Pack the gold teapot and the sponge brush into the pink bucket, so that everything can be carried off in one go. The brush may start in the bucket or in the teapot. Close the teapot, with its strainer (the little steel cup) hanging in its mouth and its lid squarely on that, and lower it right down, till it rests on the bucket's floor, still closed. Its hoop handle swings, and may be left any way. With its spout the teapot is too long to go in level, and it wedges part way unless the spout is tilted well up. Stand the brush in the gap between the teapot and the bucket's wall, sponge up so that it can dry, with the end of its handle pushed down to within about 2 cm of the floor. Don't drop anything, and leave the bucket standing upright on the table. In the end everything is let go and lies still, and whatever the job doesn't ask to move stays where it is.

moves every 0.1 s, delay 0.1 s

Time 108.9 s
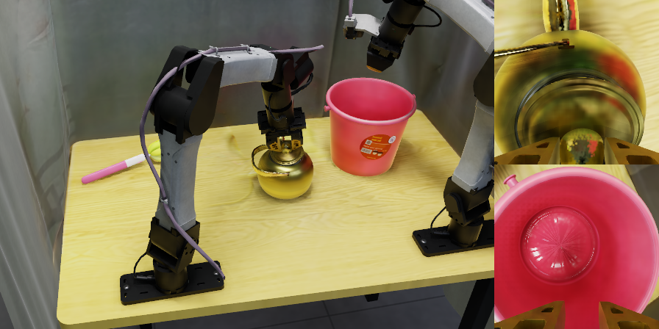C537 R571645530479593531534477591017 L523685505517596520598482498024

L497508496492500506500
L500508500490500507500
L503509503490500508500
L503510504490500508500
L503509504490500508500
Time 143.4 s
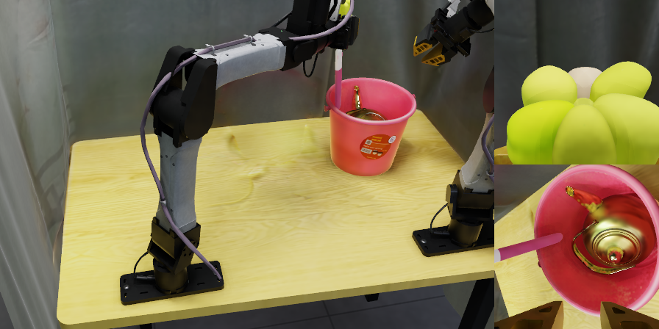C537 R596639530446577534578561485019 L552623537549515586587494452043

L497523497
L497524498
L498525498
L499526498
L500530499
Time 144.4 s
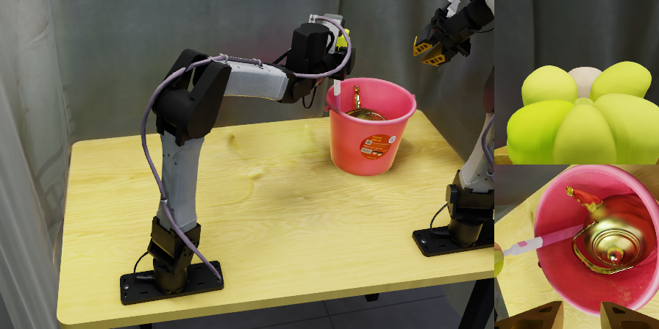C537 R596639530446577534578561485019 L553640538548512587588493452043

L503531499
L503525498
L503523498
L503521498
L502520498
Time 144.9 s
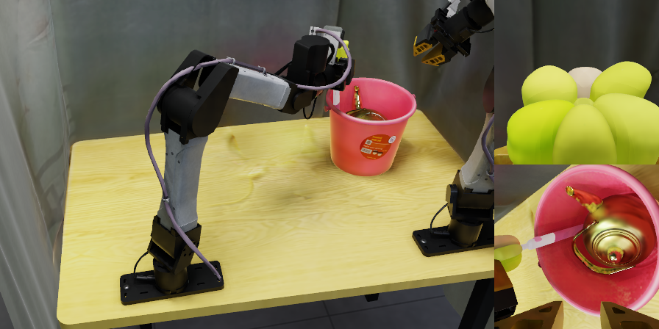C537 R596639530446577534578561485019 L553646539548512587588494453043

L502521497
L502520497
L502519497
L502519497
L502518497
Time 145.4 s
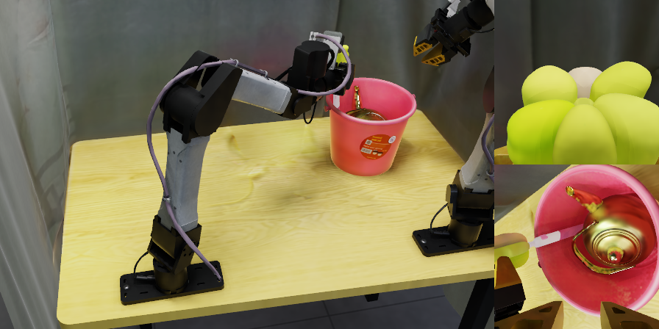C537 R596639530446577534578561485019 L553649539548512587588494453043

L502517497
L502517497
L502515497
L502514497
L501513497
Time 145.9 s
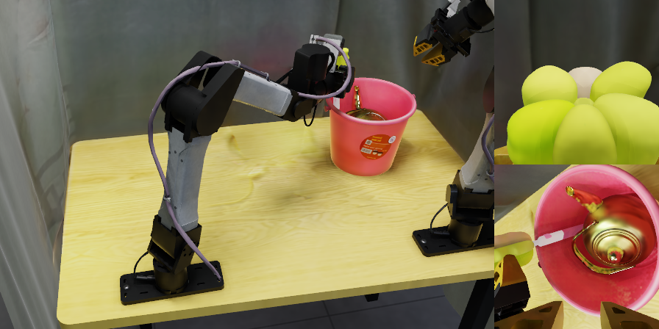C537 R596639530446577534578561485019 L554651539548512587588494453043

L501512497
L501512497
L501510497
L501506498
L501502499
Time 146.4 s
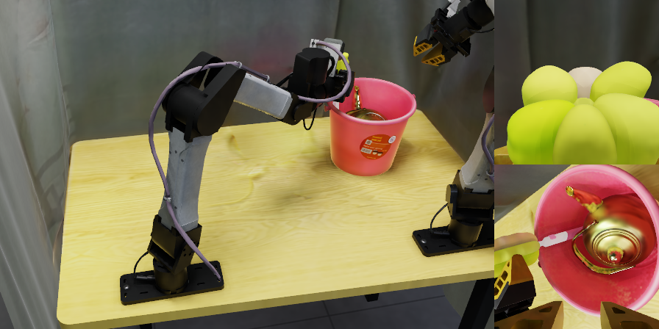C537 R596639530446577534578561485019 L554654538548514587588494453043

hold
hold
L500500500500500499540
L500501500500500500540
L500501500500501500531
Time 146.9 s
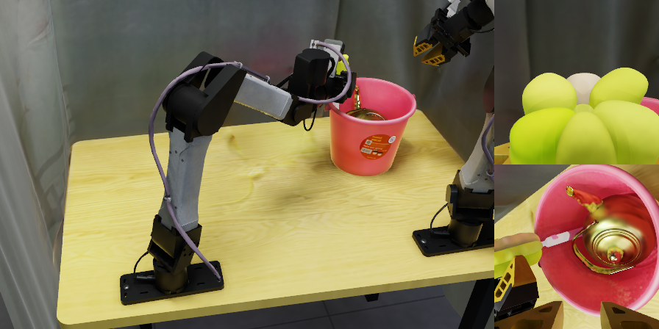C537 R596639530446577534578561485019 L554654538548514587588493453065

hold
hold
hold
hold
L497500497
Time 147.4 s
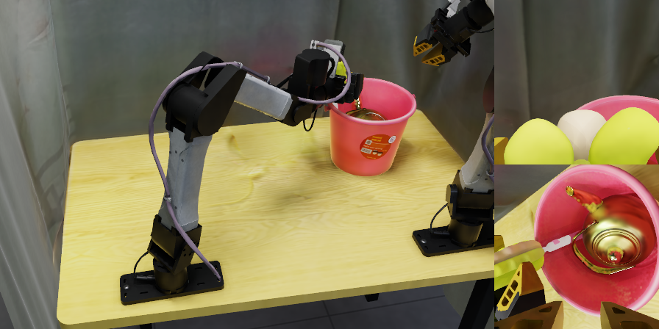C537 R596639530446577534578561485019 L554654538549514586587493452082

L495499494
L490496486
L487488479
L482476469503499497500
L479466464504499496500
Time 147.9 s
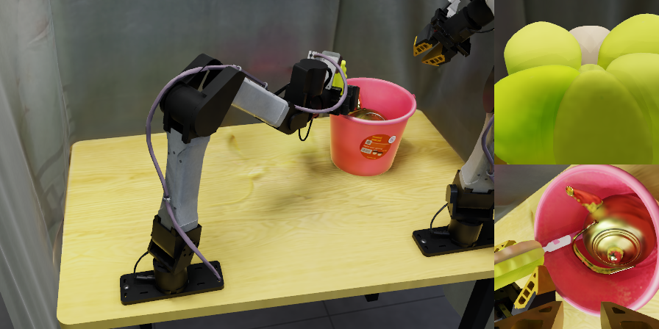C537 R596639530446577534578561485019 L552660534549519585587495451082

L483467474504498495500
L482469475503497496500
L480475474502497498500
L480476472502497499500
L481470476503497497500
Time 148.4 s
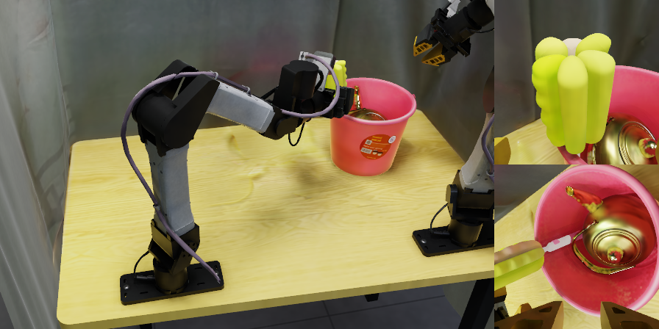C537 R596639530446577534578561485019 L547653521551517585586494450082

L482473480502497498500
L484478484502497498500
L486480486502497498500
L488483488501497498500
L489485491501498498500
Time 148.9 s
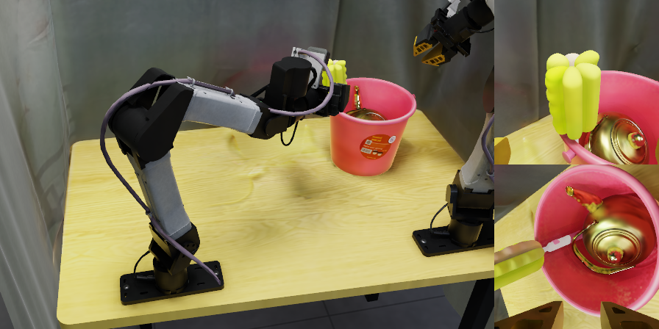C537 R596639530446577534578561485019 L543647514550515585586494450082

L488483489501498498500
L487483486501498498500
L489483489502498498500
L491485494502497498500
L492490497501497499500
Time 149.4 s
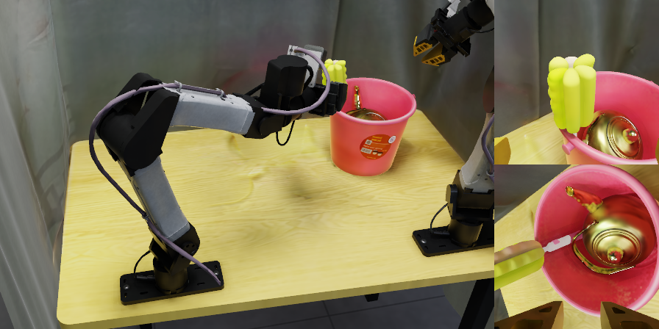C537 R596639530446577534578561485019 L541644511551515585586494450082

L493492497
L493491497
L494490497501498498500
L495491498
L496495499
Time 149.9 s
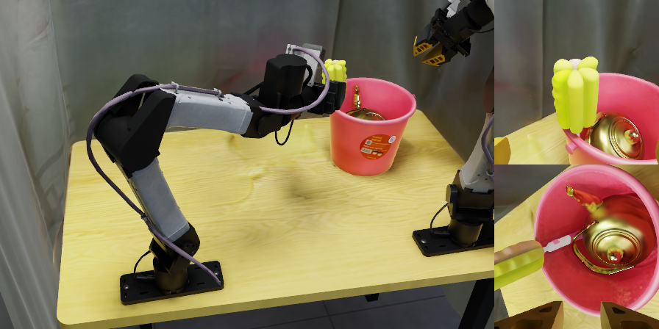C537 R596639530446577534578561485019 L539643510550514586587494451082

L498498500
hold
hold
hold
hold
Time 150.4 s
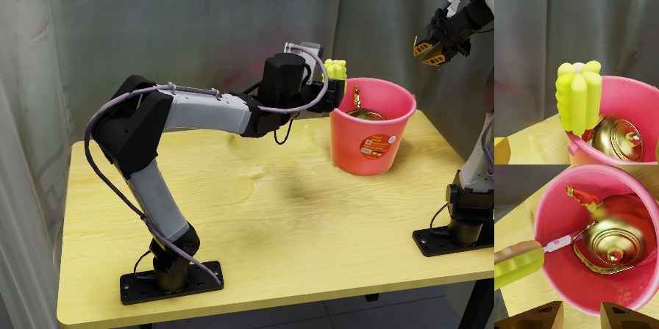C537 R596639530446577534578561485019 L539642510549514586587493452082

hold
hold
hold
hold
hold
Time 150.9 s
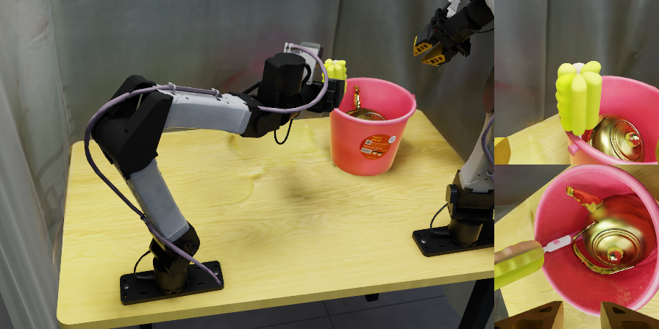C537 R596639530446577534578561485019 L539642510549514586587493452082

hold
hold
hold
hold
hold
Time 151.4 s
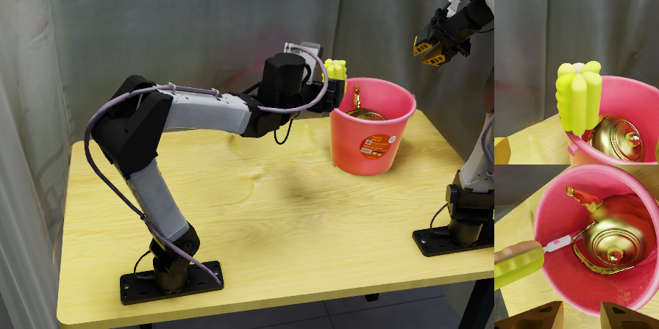C537 R596639530446577534578561485019 L539642510549514586587493452082

done
